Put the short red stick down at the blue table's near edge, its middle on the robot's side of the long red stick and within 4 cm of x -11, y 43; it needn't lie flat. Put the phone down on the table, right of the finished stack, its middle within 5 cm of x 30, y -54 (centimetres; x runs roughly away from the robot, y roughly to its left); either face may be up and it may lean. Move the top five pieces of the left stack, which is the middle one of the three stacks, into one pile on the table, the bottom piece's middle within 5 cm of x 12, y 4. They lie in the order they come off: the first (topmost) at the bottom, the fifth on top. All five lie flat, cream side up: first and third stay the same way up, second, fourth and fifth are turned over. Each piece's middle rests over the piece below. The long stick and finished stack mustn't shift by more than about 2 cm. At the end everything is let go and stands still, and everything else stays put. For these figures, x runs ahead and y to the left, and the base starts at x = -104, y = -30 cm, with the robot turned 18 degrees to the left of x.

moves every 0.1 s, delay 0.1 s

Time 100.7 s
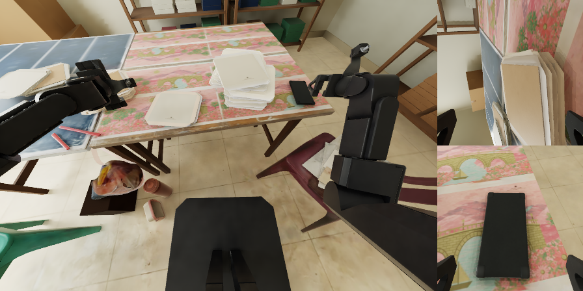C562 R601577361503556583600500496099e601593254 L396571362468540586514592462099e374539254

L467498524500491500500
L467498523500492500500
L466496524500492500500
L464497523500491501500
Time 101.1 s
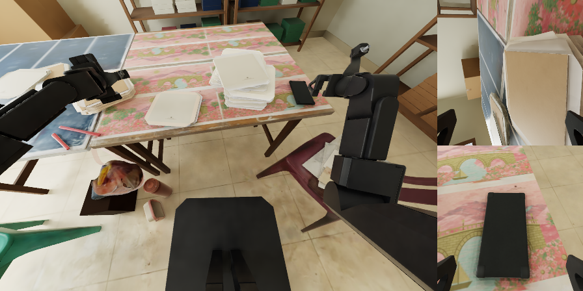C562 R601577361503556583600500496099e601593254 L386572370462542582518591463099e376540259

L466497523500491501500
L467499523500491500500
L466498523500491500500
L466499522499492500500
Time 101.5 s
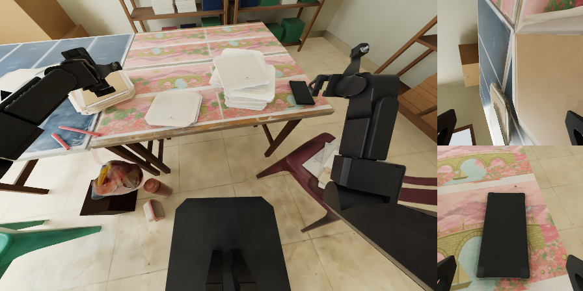C562 R601577361503556583600500496099e601593254 L374571379453542578523591465099e379540266

L470508518499493501500
L474518514499493501500
L486528506499496501500
L493530501
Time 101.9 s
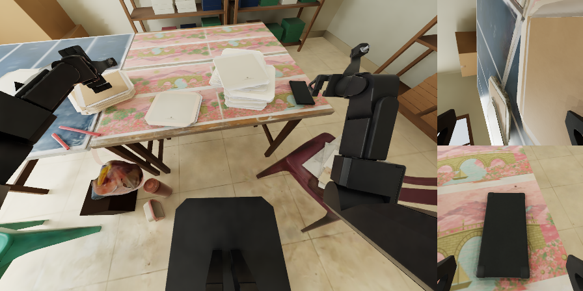C562 R601577361503556583600500496099e601593254 L364576386446542573527591467099e384541273

L496518498
L497514496497499501500
L501514490496499501500
L506514485496500501500
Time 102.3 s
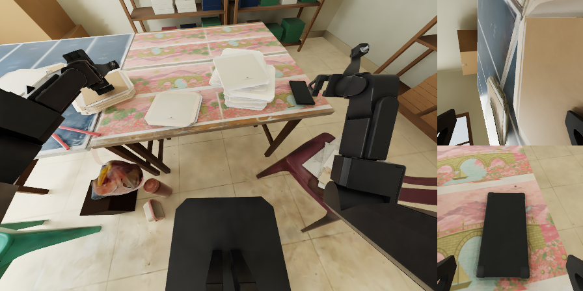C562 R601577361503556583600500496099e601593254 L364577386446540574526592470099e385542274

L510514481497501501500
L513515479497502501500
L514514480497502500500
L514514480496502500500
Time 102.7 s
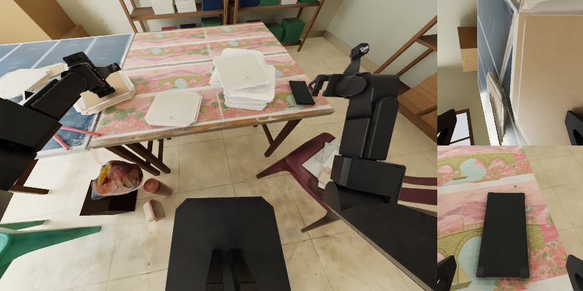C562 R601577361503556583600500496099e601593254 L367577381445540573527592470098e382544270

L514514480496502501500
L515514481497502501500
L511514486497502501500
L507514492496502500500
